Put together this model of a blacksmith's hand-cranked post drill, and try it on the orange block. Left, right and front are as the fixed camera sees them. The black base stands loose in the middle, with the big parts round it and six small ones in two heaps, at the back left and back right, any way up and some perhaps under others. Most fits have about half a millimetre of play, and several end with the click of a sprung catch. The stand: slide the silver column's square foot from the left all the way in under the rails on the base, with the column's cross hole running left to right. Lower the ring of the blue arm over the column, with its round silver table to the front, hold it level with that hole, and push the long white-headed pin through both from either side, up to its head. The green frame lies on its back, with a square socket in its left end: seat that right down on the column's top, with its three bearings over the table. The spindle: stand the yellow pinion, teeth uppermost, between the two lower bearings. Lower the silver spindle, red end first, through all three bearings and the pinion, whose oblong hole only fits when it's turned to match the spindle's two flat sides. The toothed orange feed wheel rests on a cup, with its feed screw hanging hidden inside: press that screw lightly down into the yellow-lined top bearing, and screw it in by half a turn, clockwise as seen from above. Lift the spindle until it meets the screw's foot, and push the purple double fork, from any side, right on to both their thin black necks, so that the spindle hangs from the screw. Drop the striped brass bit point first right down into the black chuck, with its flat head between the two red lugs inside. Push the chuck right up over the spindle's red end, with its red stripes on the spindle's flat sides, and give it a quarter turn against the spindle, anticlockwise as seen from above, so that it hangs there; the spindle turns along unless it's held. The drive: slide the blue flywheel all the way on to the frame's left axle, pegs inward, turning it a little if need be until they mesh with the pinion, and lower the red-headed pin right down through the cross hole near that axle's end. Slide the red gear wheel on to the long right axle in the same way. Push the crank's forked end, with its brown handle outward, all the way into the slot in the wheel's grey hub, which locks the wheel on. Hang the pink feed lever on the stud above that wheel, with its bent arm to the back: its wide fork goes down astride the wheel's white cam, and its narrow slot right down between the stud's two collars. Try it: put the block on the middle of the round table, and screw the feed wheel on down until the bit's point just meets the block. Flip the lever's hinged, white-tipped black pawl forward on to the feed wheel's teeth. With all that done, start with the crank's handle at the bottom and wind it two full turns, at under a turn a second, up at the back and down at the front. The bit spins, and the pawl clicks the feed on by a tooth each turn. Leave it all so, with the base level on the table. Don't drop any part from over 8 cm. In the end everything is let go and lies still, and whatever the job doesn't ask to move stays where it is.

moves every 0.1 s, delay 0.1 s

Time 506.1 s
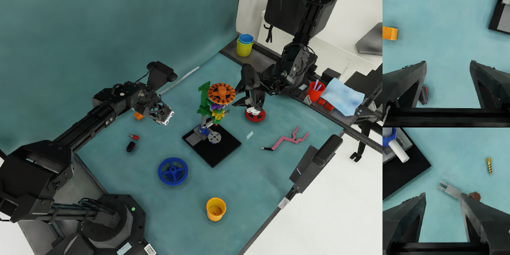C554 R539679413436574522495468595034 L470666385512590541584513447045

R501513530501501485500 L480521497490496503500
R495512529499504485500 L477523495489495503500
R492511528498503482500 L475526493487495503500
R486515534498505479500 L470530491485493503500
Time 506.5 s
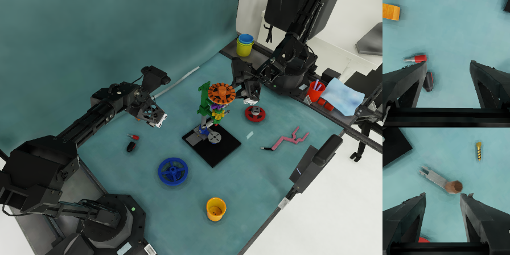C554 R538681424453585522488469594034 L462673384506595530586510450045

R482518535498507479500 L469531490485493503500
R486514521498505486500 L480523491489495502500
R484517518496504486500 L482523491489495502500
R480521519495503482500 L480525490487495501500
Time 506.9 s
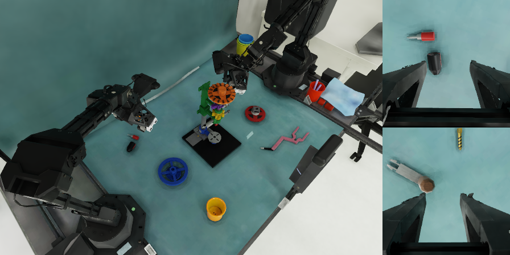C554 R533683434471593521487474596034 L453681382502598519589507455045

R481519518496504486500 L482522491489496501500
R477520517494505487500 L484521491490496501500
R473523512492501485500 L486522491491496500500
R473522512493502487500 L487521491492496500500
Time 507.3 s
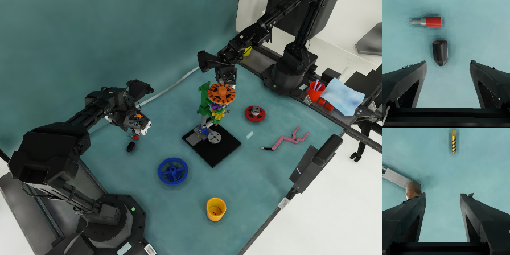C554 R526687440487598514483484597034 L447688379500600508591503458045

R474521511493502490500 L489519493493496500500
R477521506493501492500 L492516494494497500500
R478519503493500493500 L494515494494498500500
R481518503494501494500 L495513494495498500500
